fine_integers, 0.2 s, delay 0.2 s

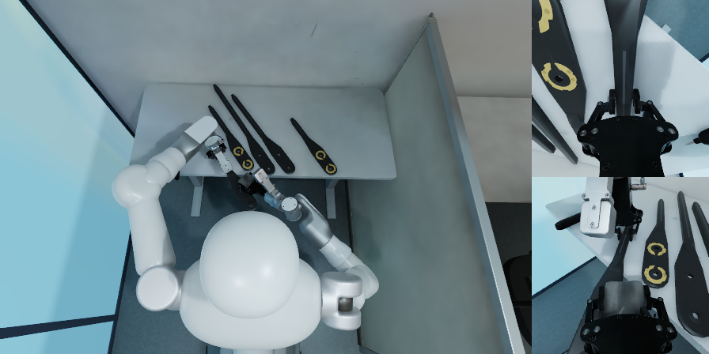R 445 59 50, 58 70 -41, 77 -64 -1, 57. L 573 198 16, 13 -4 -99, -57 81 -11, 24. Camera -4 -19 1202, 38 0 -93, 5 -100 2
44480,5921,5035,-20937,-9720,-13479,5748,57299,19766,1607,-9157,28851,-1183,2450

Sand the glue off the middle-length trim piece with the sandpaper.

47650,-5734,5492,-21945,-8402,-14251,3996,57313,19767,2067,-9139,28853,-1216,4618
